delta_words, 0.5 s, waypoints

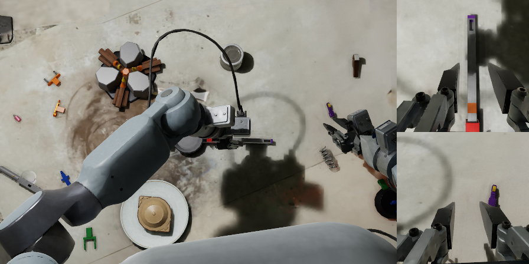R 338 1139 262, -35 76 54, 87 5 49, 29. L 115 1155 226, 54 84 -1, -2 0 -100, 31. Camera 1204, 0 98 20, 100 0 0

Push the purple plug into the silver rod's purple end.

R right 34 up 2 away 10 tipnear 6 cw 15 tipright 6 open 1 L left 1 tipaway 0 open 1
